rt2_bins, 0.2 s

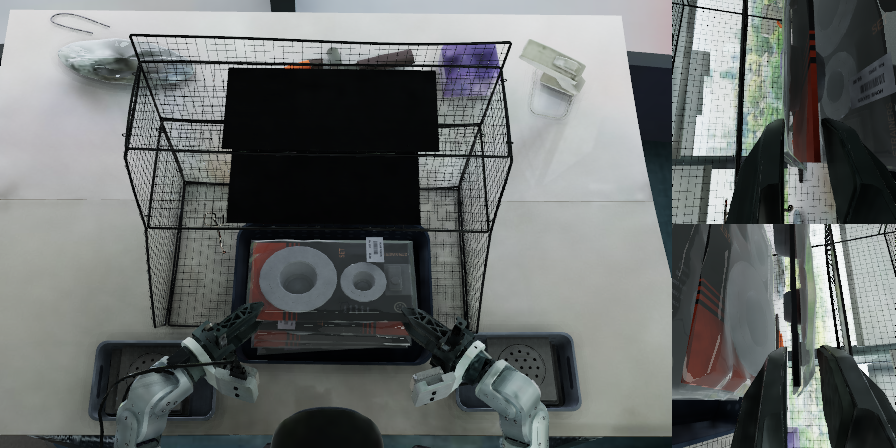R 267 -106 179, 65 75 -14, 24 -2 97, 19. L 275 107 180, 66 -73 -19, -25 2 -97, 20. Camera -1 4 1147, 39 -1 -92, -1 -100 1

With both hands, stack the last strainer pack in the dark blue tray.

0 130 128 124 128 129 128 255 130 128 124 128 129 128 255
